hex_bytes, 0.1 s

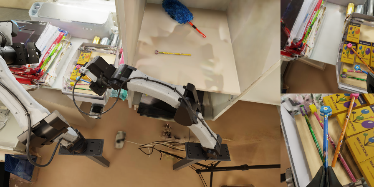R -201 632 412, -59 73 36, 47 -5 88, 5. L -412 441 413, -8 71 70, 99 0 11, 98. Camera 825, 1 87 50, 100 -2 0

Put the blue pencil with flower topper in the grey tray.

7F680E8347FA80281BFFF800800800800800800000
